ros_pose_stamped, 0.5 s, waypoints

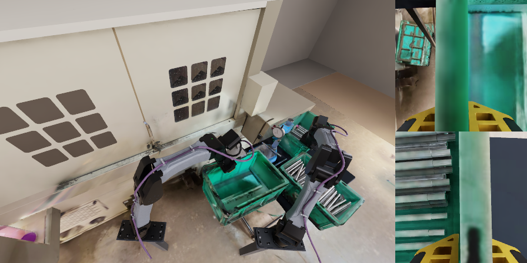R 471 -593 100, 28 -41 -87, -82 -57 0, 8. L 253 -83 193, 13 -44 -89, -89 -45 9, 8. Camera -123 56 858, 66 3 -75, 5 -100 1
right_pose: {position: {x: 0.4714, y: -0.5925, z: 0.1002}, orientation: {x: 0.856, y: -0.451, z: 0.224, w: 0.119}}
right_gripper: {position: 0.0081}
left_pose: {position: {x: 0.2525, y: -0.0833, z: 0.1925}, orientation: {x: 0.834, y: -0.500, z: 0.172, w: 0.159}}
left_gripper: {position: 0.0079}

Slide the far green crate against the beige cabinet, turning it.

right_pose: {position: {x: 0.5102, y: -0.5769, z: 0.1297}, orientation: {x: 0.842, y: -0.463, z: 0.251, w: 0.115}}
right_gripper: {position: 0.0000}
left_pose: {position: {x: 0.2525, y: -0.0833, z: 0.1923}, orientation: {x: 0.834, y: -0.500, z: 0.171, w: 0.159}}
left_gripper: {position: 0.0000}
